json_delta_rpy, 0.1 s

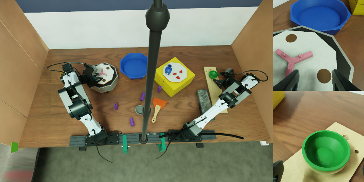R 402 -568 51, 69 59 -42, 63 -77 -4, 91. L 373 273 154, 50 -69 -52, -81 -59 1, 39. Camera -189 46 992, 47 -1 -88, -4 -100 0

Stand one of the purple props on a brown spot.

{"right": {"position": {"x": 0.0, "y": -0.1, "z": 0.5}, "rotation": {"roll": 0.2, "pitch": 0.2, "yaw": 0.1}, "grip": 0.93}, "left": {"position": {"x": -5.6, "y": -13.8, "z": 1.9}, "rotation": {"roll": 0.1, "pitch": 0.1, "yaw": 0.3}, "grip": 0.41}}
